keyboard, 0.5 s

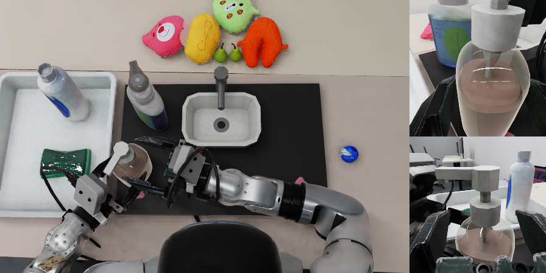R -149 724 214, -97 -4 25, 25 0 97, 64. L -169 772 214, 56 15 82, 83 -1 -56, 55. Camera 849, -4 94 33, 100 4 0

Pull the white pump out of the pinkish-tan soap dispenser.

R> a9 w2 x41 L> x17
